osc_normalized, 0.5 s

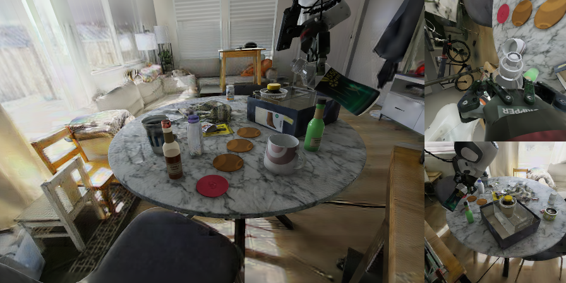R 395 -18 239, -32 59 -74, 37 -64 -67, 70. Camera 259 574 352, 59 -65 -47, -76 -65 -5

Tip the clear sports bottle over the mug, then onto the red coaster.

[-0.130, 0.301, -0.261, 0.059, 0.453, 0.137, 0.33]
